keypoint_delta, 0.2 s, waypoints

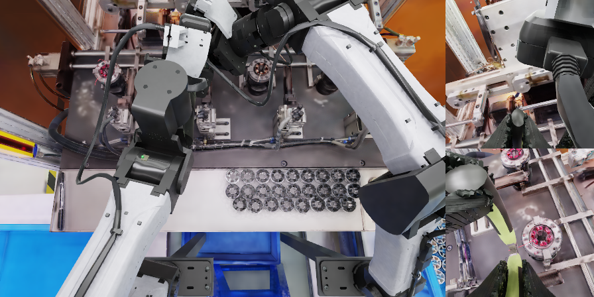R -46 433 282, -76 65 6, 23 19 95, 14. L -77 377 279, -2 21 98, 95 30 -5, 9. Camera 636, -2 97 23, 100 2 0

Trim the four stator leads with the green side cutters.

R499509503499499501496498488 L503507503489506498507510498
